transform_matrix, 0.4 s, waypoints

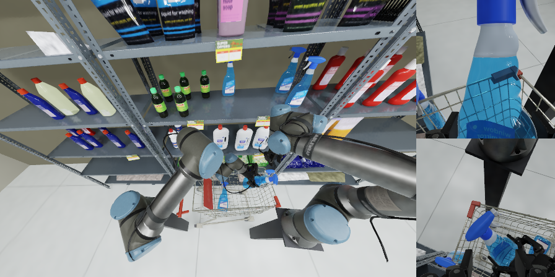R 277 -317 -133, -34 -16 -93, -44 90 0, 50. L 263 -291 -391, -22 -72 -65, -96 29 1, 78. Camera -81 -12 479, 65 11 -75, 9 -99 -7
right matrix: -0.834 -0.436 -0.337 0.277 -0.404 0.900 -0.165 -0.317 0.375 -0.001 -0.927 -0.133; gripper: 0.050
left matrix: -0.186 -0.957 -0.223 0.263 -0.628 0.290 -0.722 -0.291 0.756 0.006 -0.655 -0.391; gripper: 0.078

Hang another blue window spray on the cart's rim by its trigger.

right matrix: -0.834 -0.436 -0.338 0.276 -0.404 0.900 -0.163 -0.317 0.376 0.000 -0.927 -0.133
left matrix: -0.003 -1.000 -0.022 0.260 -0.505 0.021 -0.863 -0.309 0.863 0.008 -0.505 -0.367; gripper: 0.039
